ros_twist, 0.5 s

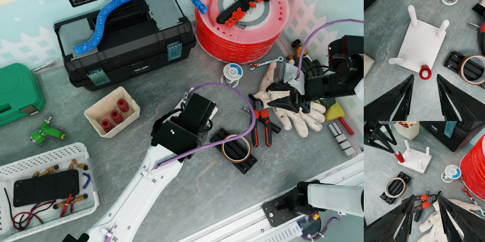R 294 -331 160, 40 56 -73, 81 -58 0, 46. L 310 -88 102, 30 -26 -92, -62 -78 1, 44. Camera 142 11 753, 29 -13 -95, -39 -92 0

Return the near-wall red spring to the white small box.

right_twist: {linear: {x: 0.000, y: 0.000, z: 0.000}, angular: {x: 0.00, y: 0.00, z: 0.00}}
right_gripper: {position: 0.046}
left_twist: {linear: {x: 0.003, y: -0.001, z: -0.073}, angular: {x: 0.12, y: 0.11, z: 0.00}}
left_gripper: {position: 0.045}
